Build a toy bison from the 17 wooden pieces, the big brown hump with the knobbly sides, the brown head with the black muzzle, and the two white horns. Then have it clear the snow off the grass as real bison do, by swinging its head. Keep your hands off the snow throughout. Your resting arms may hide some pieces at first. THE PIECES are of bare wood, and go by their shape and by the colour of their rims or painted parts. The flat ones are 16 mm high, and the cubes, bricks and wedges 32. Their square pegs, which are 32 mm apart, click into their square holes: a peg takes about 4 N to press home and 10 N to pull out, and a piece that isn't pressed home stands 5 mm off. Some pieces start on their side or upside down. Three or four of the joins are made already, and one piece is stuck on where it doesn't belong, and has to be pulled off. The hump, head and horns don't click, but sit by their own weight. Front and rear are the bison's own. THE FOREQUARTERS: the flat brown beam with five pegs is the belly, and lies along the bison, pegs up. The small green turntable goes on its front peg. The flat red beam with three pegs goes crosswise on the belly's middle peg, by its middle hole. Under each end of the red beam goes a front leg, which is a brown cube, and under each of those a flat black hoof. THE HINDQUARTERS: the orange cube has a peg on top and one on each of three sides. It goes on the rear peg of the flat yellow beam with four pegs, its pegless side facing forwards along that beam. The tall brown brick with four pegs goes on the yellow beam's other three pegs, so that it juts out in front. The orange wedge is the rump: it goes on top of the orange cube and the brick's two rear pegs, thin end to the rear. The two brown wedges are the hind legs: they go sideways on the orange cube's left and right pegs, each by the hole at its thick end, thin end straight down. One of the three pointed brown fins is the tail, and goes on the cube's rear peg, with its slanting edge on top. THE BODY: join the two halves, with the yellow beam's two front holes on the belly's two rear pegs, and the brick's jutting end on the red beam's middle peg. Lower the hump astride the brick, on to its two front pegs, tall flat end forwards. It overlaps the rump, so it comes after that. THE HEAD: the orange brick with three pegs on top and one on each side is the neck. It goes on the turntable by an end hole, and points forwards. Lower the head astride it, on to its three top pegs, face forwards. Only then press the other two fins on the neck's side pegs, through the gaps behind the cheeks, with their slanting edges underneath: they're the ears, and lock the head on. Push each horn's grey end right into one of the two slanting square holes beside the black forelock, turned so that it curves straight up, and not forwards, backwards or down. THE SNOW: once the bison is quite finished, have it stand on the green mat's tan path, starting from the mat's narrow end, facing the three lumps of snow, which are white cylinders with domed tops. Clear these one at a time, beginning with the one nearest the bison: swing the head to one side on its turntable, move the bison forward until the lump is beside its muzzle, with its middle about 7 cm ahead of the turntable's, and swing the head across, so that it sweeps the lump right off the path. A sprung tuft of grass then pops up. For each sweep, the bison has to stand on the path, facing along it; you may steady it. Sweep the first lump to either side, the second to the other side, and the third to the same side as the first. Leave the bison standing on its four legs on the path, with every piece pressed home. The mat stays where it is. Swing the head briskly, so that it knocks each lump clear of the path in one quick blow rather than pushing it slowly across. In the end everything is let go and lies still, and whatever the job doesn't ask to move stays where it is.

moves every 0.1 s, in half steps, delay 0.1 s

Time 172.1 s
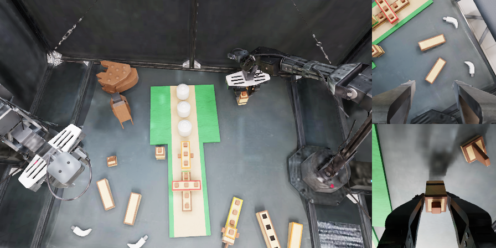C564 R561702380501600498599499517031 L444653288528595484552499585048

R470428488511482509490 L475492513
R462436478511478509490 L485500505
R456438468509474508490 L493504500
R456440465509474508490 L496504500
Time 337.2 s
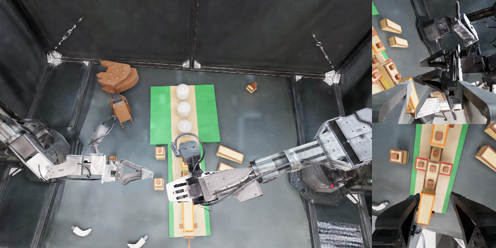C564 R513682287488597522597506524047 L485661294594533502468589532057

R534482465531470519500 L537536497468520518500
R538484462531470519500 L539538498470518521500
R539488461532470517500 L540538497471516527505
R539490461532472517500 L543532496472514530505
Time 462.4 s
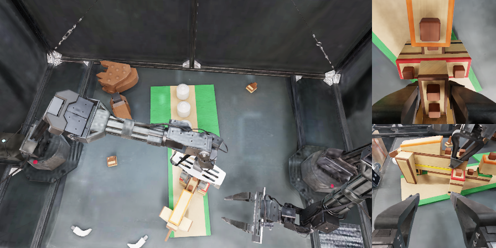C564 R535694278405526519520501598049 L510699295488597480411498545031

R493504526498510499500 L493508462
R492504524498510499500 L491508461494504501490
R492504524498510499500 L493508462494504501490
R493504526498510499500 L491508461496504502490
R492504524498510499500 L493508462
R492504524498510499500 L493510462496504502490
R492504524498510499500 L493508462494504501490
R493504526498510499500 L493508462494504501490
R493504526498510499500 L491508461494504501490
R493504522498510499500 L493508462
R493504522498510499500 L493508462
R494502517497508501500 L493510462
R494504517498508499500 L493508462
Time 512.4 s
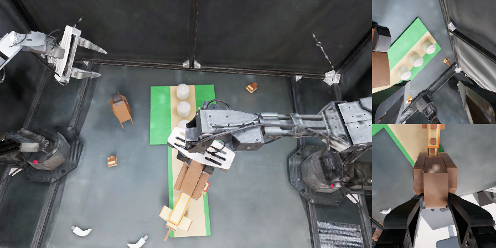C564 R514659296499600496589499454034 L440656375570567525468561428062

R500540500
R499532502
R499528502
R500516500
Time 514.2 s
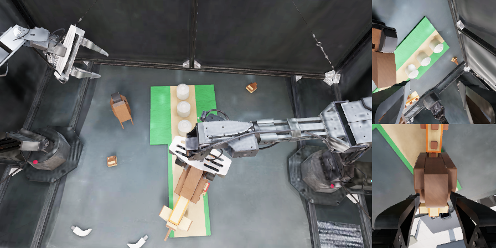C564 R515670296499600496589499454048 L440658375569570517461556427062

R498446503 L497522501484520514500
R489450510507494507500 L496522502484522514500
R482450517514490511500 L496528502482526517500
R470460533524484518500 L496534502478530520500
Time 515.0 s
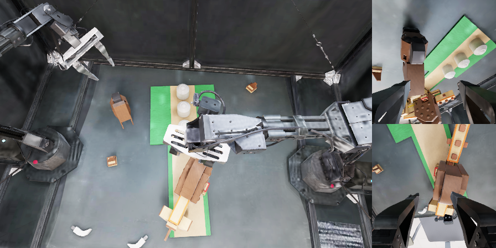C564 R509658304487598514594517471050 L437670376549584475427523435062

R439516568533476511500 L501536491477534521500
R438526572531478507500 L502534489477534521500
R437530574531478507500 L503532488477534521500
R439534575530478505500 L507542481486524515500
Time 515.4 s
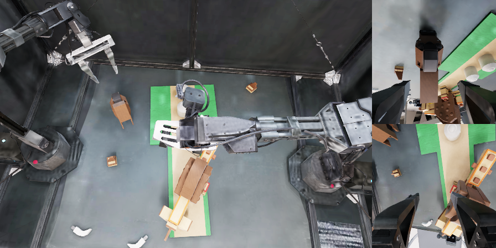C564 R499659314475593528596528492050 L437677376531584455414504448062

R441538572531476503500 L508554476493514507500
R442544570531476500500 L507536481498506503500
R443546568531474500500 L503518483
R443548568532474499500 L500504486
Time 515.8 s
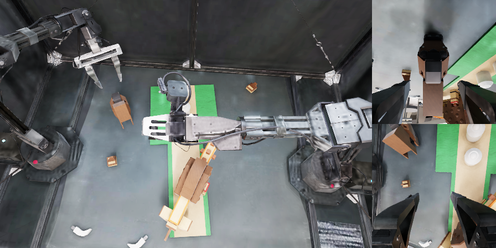C564 R489663325466586539594532512050 L438684375524583449411498455062

R443550568532474499500 L500500486
R442550563533472497500 L500500486
R443550561533468497500 L500500486
R445550558534468495500 L500500486
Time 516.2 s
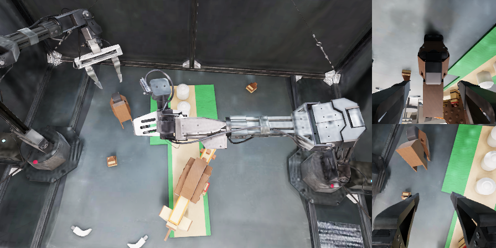C564 R479669335458578547590528535050 L438684375524583449411498455062

R450548549531470496500 L500500486
R466538535524480496500 L500500486
R473536528521482497500 L500500488
R475536525519480496500 L499498490
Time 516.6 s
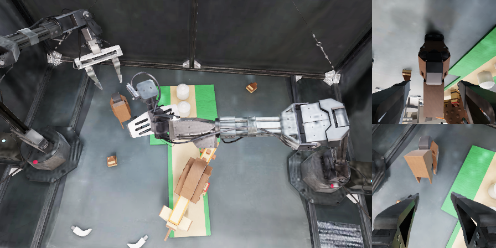C564 R472674341451571551583521551050 L438685374524583449411497455062

R477536526518482494500 L499496494
R482530522515486495500 L499498494
R487530518515488495500 L499496494
R488528516513488494500 L500496496
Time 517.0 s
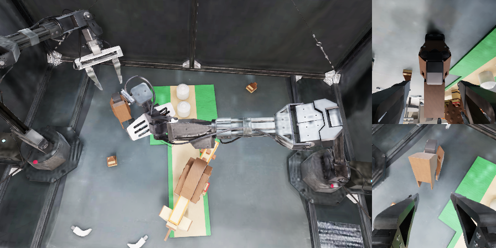C564 R468677344446567552577514562050 L438685374523582448411497455062

R489528514513488494500 L500496496
R489526514512488496500 L500496496
R489528514512488496500 L499496494
R492526514509490496500 L499498494
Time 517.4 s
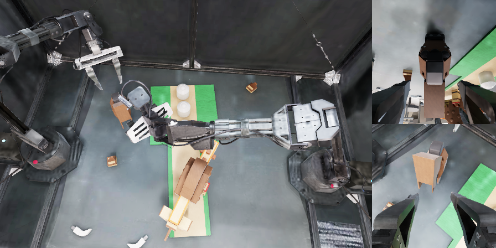C564 R466680345443564552571507570050 L438685374523582448410497455062

R495520511507496497500 L500496496
R500518512 L500496496
R499516509 L500496496
R499516509 L500496496
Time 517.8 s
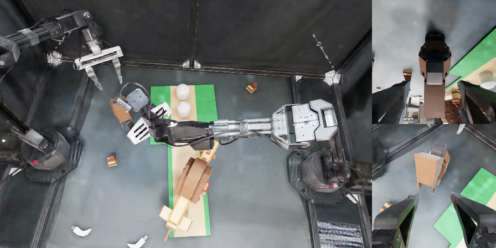C564 R465681345441562552569505572050 L438685374523582448410497456062

R499514509 L500496496
R497514508 L500496496
R499514509 L500496496
R499514509 L499496497
R499512509 L499496497
R499512509 L499496497
R499512509 L499496497
R499512509 L499496497
R499512509
R497508508
R499510506
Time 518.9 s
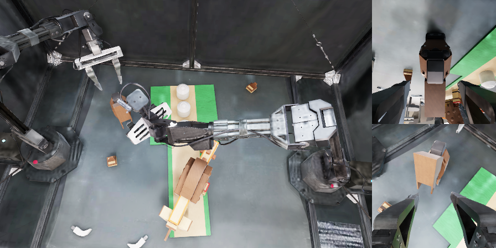C564 R465681346442562552569504572050 L438685373523582448410497456062

R499508506
R499506506
R499506506
R499504506
R499504506
R499506506
R500506504
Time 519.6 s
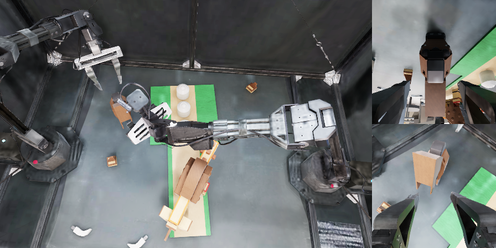C564 R465682346442562552569504572050 L438684373523582448410497456062

R498506503
R500506504
R500504504
R500504504
R500506504
R500504504 L505516492
R500506504 L508528484
R500504504 L511532483
R500502504 L509522489
R498504503 L507518493
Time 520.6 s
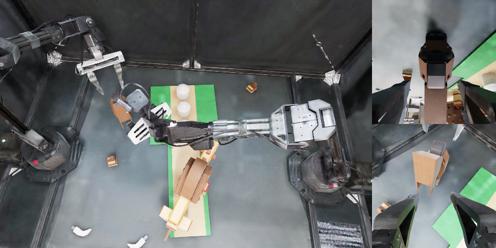C564 R465682346442562552569504572050 L438688371522582448410497456062

R500504504 L504520493
R500506504 L505520492
R500506504 L505520492501502498500
R500504504 L505518492
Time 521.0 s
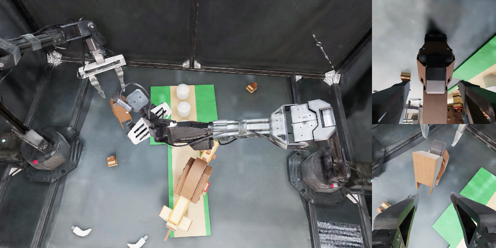C564 R465682346442562552569504572050 L439690369523583449411497455062

R500506504 L504518493
R500506504 L504516493
R500506504 L504512498
R500504504 L501510498
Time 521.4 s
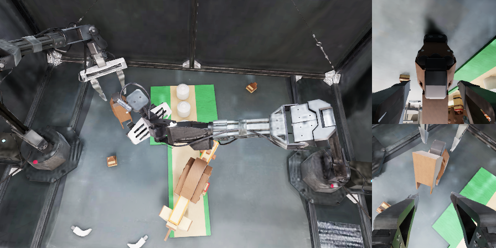C564 R465682346442562552569504572050 L440693368523583449410497456062

R500506504 L501508498
L500506500
L500506500
L500506500
L502506501
L500506500
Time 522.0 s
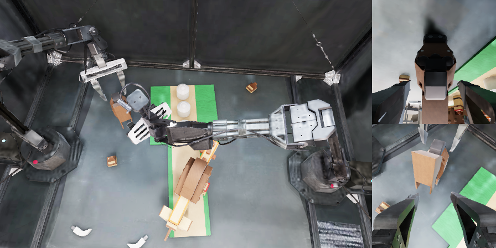C564 R465683346442563553569503572050 L440693368523583449410498456062

L500506500
L500506500
L500506500
L500506500
R500496500 L500506500
L500504500
L500506500498502499460
L501504503500502500460
L501504503500502500460
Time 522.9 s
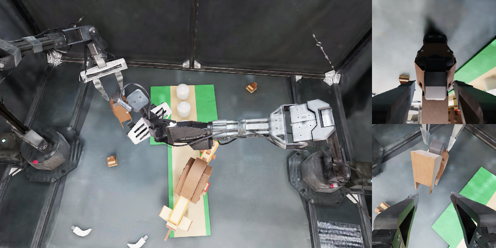C564 R465683346442563553569503572050 L440693368523583449410498456038

L501506503500502500472
L501504503500502500474
L502506501498502499474
L501504503500502500474
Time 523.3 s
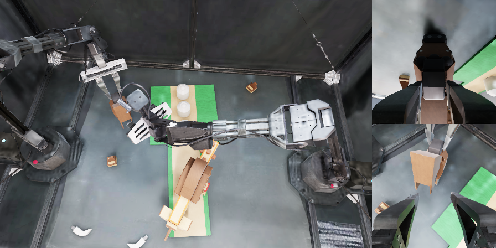C564 R465683347442563553569503572050 L440693368523583449410498456027

L501504503
L500506500
L500506500
L501504503
L501506503
L502504501
L500506500
L501506503
L501506503
L501506503
L501506503
L502504501
L501504503
L504486500498500499490
L508468498498500496490
L513454499
L514444500499498494490
L512458500501498494490
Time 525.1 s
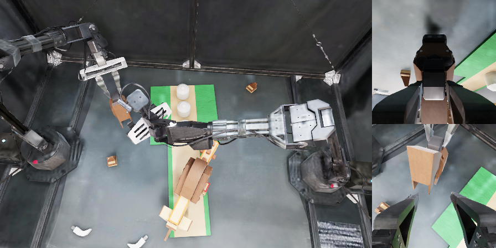C564 R465683347442563553569503572050 L441689367523582447410497457027

L508476503
L506486506
L504490505
L504488505
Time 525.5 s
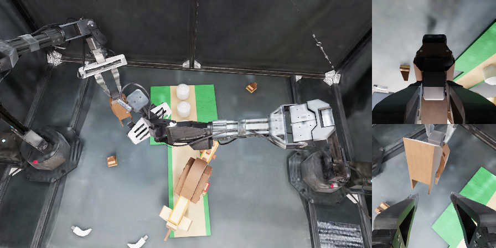C564 R465683347442563553569503572050 L442686366524581447410498457027

L504488505
L504488505
L506490506
L506490506
L502492504
L502492504
L502494504
L502494504
L502494504
L502494504
L502494504
L501494503
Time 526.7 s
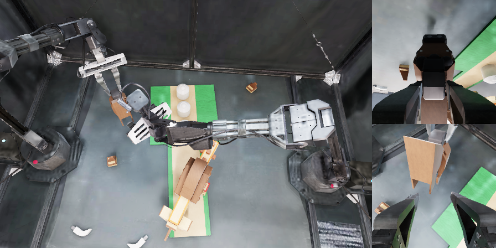C564 R465683347442563553569503572050 L442686367525581447410499456027

L502496501
hold
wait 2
R523488493498500499500 L499494502
R548472487 L499490502
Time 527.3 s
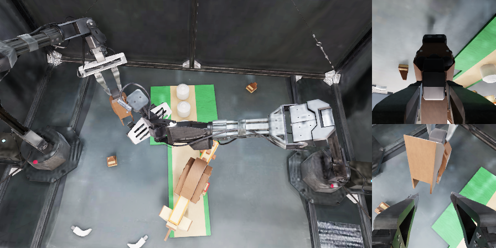C564 R465683346443563553569503572050 L442685367525581448410499456027

R567462483497500498500 L499492502
R572460479497500498500 L500496500
R571466473
R570468471495500497500
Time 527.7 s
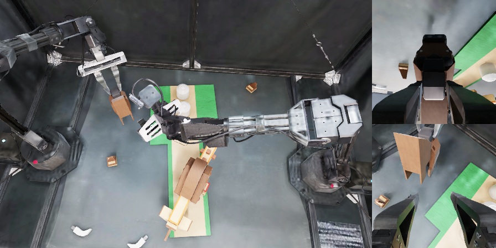C564 R474677346443564552570504571050 L442684367525581448410499456027

R566474473
R559478478
R549486481
R532496487
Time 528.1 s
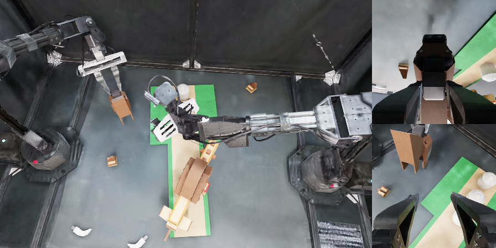C564 R486669342444565552571506570050 L442684367525581448410499456027

R526502485499500494500
R525504487497500493500
R525502487
R522504488
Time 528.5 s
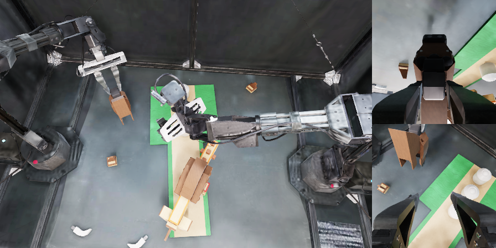C564 R490667341445565551572506570050 L442684367525581448410499456027

R519506488
R519506488
R519506488
R518506490
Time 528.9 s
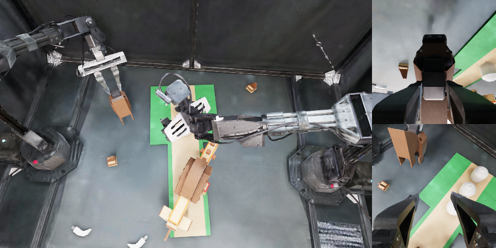C564 R493665340445566551572506569050 L442684367525581448410499456027

R511508490
R507512493
R505516492
R504514490
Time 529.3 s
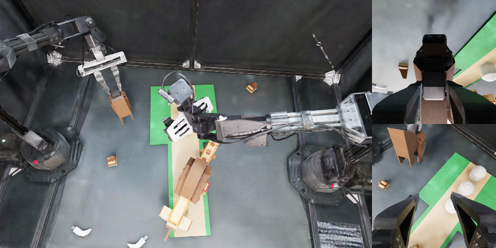C564 R495664340445566551572507569050 L442684367525581448410499456027

R504514493
R503514492
R503514495
R503514495
R503514492
R503514492
R503514492
R503514492
R503514495
R503514495
R503514495
R503514492
R503514492
R503514492
R501512494
R503514492 L477470481
R503514492 L451440462
R503514495 L431422448
R503514495 L425420443
